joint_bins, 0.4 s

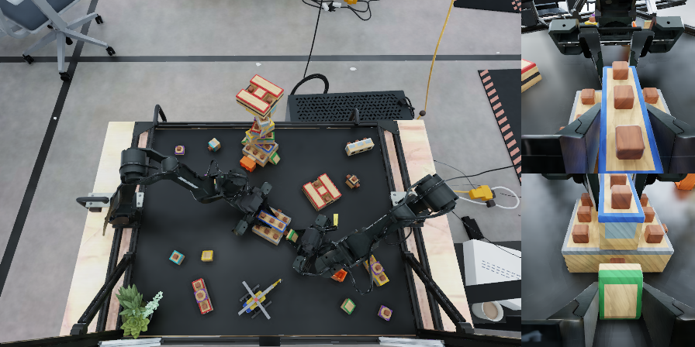R joints 32 108 38 20 49 43, -72 -87 17, 43 75 -50, 86 -50 0, 31. L joints 10 117 46 45 37 16, -29 -14 51, -48 -80 -35, -86 51 0, 31. Camera -295 17 1010, 41 0 -91, 0 -100 0

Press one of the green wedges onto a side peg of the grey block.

124 130 130 131 125 123 0 128 128 128 128 128 128 0
